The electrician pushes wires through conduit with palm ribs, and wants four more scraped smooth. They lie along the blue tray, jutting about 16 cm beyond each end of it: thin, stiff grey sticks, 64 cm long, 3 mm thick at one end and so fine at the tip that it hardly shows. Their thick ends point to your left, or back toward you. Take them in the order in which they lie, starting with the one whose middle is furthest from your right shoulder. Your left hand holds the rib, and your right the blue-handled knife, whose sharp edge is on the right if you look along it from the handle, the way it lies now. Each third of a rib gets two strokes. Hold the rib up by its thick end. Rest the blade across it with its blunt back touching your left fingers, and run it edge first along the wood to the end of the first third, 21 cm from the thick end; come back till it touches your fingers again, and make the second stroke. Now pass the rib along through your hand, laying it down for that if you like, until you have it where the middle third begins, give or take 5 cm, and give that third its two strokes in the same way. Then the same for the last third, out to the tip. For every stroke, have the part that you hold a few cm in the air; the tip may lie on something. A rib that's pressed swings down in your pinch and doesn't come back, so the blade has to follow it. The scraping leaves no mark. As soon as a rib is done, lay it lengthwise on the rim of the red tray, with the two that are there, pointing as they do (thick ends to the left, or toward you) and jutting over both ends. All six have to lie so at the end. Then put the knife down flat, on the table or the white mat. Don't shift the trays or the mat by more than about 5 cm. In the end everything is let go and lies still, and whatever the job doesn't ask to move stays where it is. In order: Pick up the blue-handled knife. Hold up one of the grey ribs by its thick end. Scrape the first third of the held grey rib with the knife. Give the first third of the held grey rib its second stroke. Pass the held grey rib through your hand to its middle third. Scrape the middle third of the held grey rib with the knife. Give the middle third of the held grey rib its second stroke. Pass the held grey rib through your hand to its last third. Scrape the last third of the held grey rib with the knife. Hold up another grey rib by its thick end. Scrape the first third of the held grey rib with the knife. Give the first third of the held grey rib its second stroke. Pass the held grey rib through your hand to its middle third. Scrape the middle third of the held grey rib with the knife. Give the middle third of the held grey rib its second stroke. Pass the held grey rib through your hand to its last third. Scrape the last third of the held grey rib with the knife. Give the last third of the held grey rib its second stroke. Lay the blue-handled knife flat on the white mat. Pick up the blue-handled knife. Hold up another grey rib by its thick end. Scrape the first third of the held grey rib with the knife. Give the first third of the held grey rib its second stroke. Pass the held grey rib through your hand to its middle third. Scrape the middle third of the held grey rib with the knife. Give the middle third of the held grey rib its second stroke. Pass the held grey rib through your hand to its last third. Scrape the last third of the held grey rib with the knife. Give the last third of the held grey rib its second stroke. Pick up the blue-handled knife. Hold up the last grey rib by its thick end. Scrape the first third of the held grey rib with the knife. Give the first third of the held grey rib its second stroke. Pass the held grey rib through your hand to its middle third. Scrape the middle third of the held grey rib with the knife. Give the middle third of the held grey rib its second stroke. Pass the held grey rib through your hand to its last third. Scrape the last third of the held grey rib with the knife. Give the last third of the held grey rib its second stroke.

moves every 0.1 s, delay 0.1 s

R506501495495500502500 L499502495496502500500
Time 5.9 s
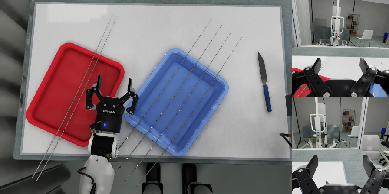C581 R610651285509498600600499491088e592655168 L479671295507503600400507507089e462656173

R512501491491499503500 L499504490491504501500
R519501486487498504495 L497505483487506502492
R522502484483498505495e529493489 L496506479485507502492
R521502485482498504491e532492492 L495507476484508504488
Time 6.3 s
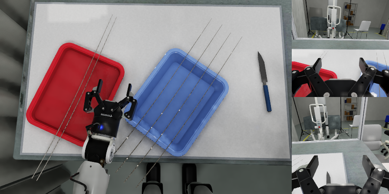C581 R616652281506518598600506493084e597654166 L480674288515521597401507514082e457654169

R519504486482497503494 L495507476483508504492
R516505488482497502491 L495506475483508505489
R514506490482497502494 L495506475484508505492
R511506493483496502491 L495507475485508505488
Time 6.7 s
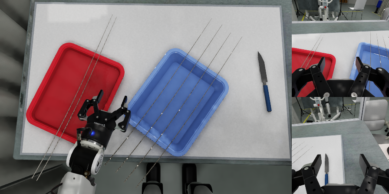C581 R622655277500542591599510495076e607651165 L479678279523543588403506523071e449651165

R509507495483496501494 L495507474485508506492
R506510497482496501491 L495507473484509507489
R502511499482496501493 L495507473484509507492
R499514502482496500491 L495507473485508508488
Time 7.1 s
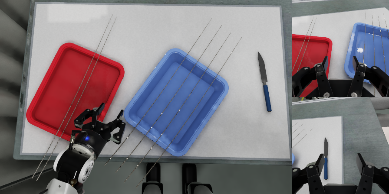C581 R624661275493567574599512498064e617648172 L477682265529566569406504535056e439647164

R496515504482495499494 L496507472485508508492
R492518506482495498491 L497508471485509508488
R489519508482496498494 L496509472486509509492
R485523511482496497491 L496509472486508509488
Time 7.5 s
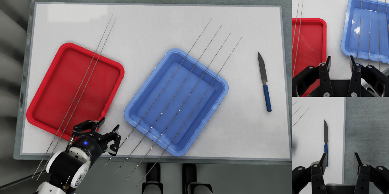C581 R622669276490583555599511501055e621645181 L475686253527581552410502544045e434643165

R482524514483495496494 L497509471486508509492
R488514510490497498500e506491523 L498505483492505506495
R486514511492498499494e504491521 L498505485494504505492
R487522510489498496494 L497508480491505507493
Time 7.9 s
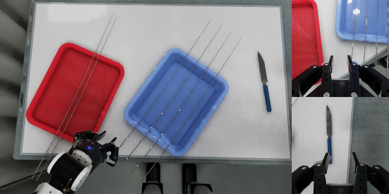C581 R615678280491593536600509504047e621642193 L473689243522591536414500552034e430641167

R482522512489497496500 L497508479491506507495
R480523513491497497500 L498508481493505507500
R482523513492498497500 L498510481493505507500
R483520511494498498500e490494523 L499510483493504505500e489492507
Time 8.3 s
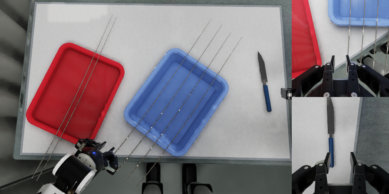C581 R610689284495598521600504506043e618641203 L471693234514596523419498558029e428639168

R486516509496499499500e494493519 L498508487495503504500e487490508
R493510505497499498500 L497504493497502504500
R495509504 L499506495498502503500
R496510504499500500500 L499508496
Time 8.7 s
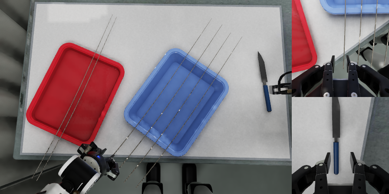C581 R605696287497599516600502507043e614639210 L471696229509598516421497561029e425637169

R496510502498500500500 L500508495498501501500e494495504
R496507502 L500507495e493494506
R496506502 L498505498499501502500
R497507502499499499500 L499505497
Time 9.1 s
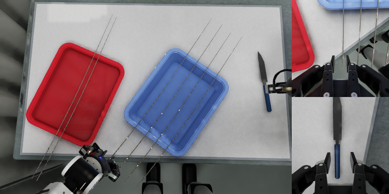C581 R604699288497599514600502507043e612639212 L470699227508599514422497562029e424636171

R497507502 L499506497499501501500
R496506502 L500506496e496496505
R497504501 L501504497499501501500e495496506
R498502501e503497502
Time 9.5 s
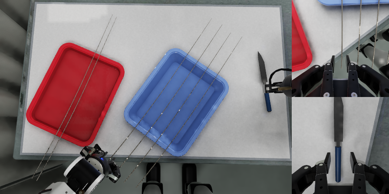C581 R603702288498599513600501508043e611638213 L470701226507599513423497563029e423635171

Re504497502
R503499500
hold
hold
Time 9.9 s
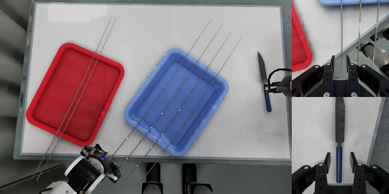C581 R603702289498599513600501508043e612638213 L470701226506599513423497564029e423635172

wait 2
R500503500
R500506500
R499507500
R498505501
R498505501
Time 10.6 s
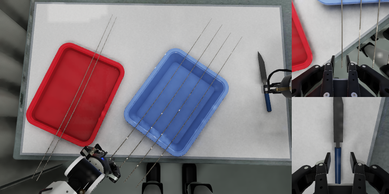C581 R604704288498599513600501508043e611638214 L470701226506599513423497564029e423635172

R498506501
R498507500
R498506501
R498506501
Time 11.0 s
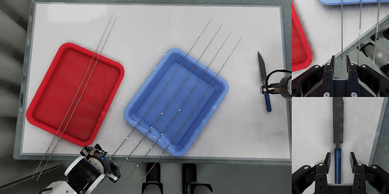C581 R604707288498599513600501508043e611638214 L470701226506599513423497564029e423635172

R498504501
R498504501
R498503501
R498502501
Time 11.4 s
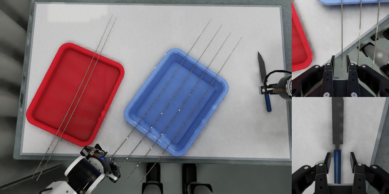C581 R604709288498599513600501508043e610638215 L470701226506599513423497564029e423635172

R498502501
R498502501
R498502501
R498502501
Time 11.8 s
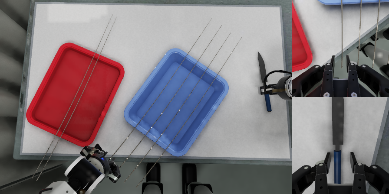C581 R604710288498599513600501508043e609638215 L470701226506599513423497564029e423635172

R498502501
R498503500
R500500500
hold
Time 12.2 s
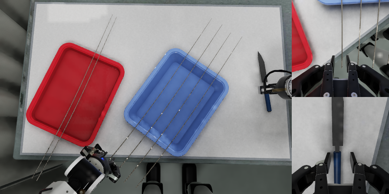C581 R604710289498599513600501508043e609638215 L470701226506599513423497564029e423635172

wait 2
R499499500 L499507500
R498497499 L499513500
R498499499500500500484 L501515499
R499502499500500500484 L503514498
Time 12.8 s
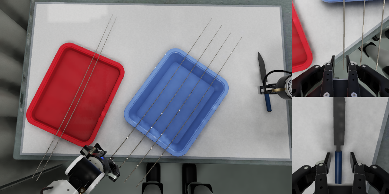C581 R603709289498599513600501508037e609638215 L469705226505599513423496563029e423636172

R499502500500500500485 L502511498500500499494
R499501500500500500493 L502508499500500499494
R499501500500500500474 L502505499500500500473
R499501500500500500477 L502502499500500499476
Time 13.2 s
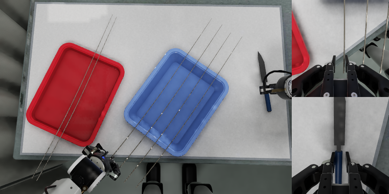C581 R603709289498599513600501508020e609638215 L469708226505599513423496563018e424636172

R500501499499500500485 L502500499500500499488
R500501499499500500485
R500501499500501500485
hold
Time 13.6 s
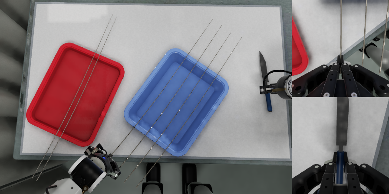C581 R603709289498599513600501508016e610638215 L470708226506599513423496564004e425637172

R499488499 L501487506
R499475499500499501490 L502475512499500499497
R498459501504497503490 L505468530
R497450499506496504490 L506467544500501498497e499497544
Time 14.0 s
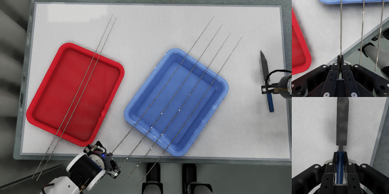C581 R602702288496599513600503509016e612638213 L470702228506599511423498564004e424636175

R494455497507496504490 L509473547501501497497e500495547
R492464497507495504490 L505480542
R490468496506495504490 L506484537500502500497
R495479498504497502490 L507489525
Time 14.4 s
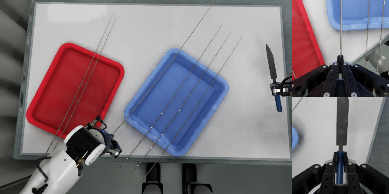C581 R598685286489597521598507517016e618638207 L473693244508599510424500564004e425635190

R491481498504496503490e515492496 L507490526e500489528
R484476495504494504490e518490496 L509490529500501499497e500486533
R484472495506493503490 L506486538502502500497
R489481497504496502490 L506490526
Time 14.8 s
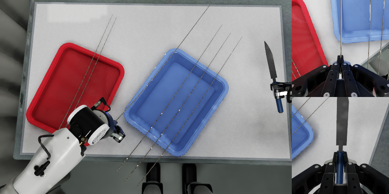C581 R591674284482595527596511526016e623636205 L476688256509599509425501566004e428632203

R486484496503496502490 L509491524
R479481495504494503490e511491500 L511491529501502500497e507487530
R474478493504493504490e513489501 L514488535502503500497e509483535
R486485496503495501490 L507490526
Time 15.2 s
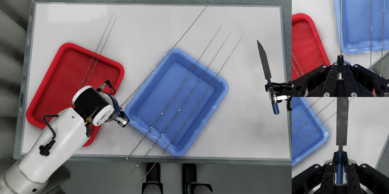C581 R584668281476593529594514532016e625635204 L479686265510599510426501567004e431630211

R481487496503495501490 L513490523504502501497
R473485494503493502490 L519491524506503502497
R467483493503492503490e504492509 L523488527508504502497e513488525
R466485493503492502490e504489512 L521491511510504502497e502489513
